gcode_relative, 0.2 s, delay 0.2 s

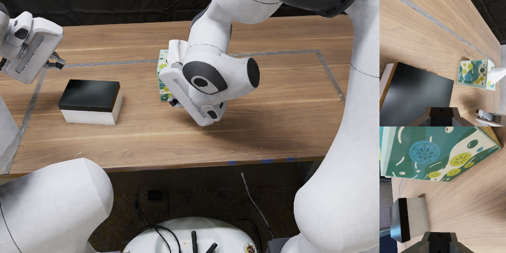R 454 34 94, 37 67 -65, -31 -57 -76, 0. L 543 349 184, 14 -70 -70, 11 -70 71, 0. Camera -192 30 745, 64 -4 -76, -8 -100 -1

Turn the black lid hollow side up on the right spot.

T1 G91 G1 X1.6 Y18.8 Z-1.0 A-1.5 B-4.0 C3.1 S0.0
T2 G91 G1 X-3.6 Y17.6 Z-7.8 A0.2 B-4.2 C-2.8 S0.0
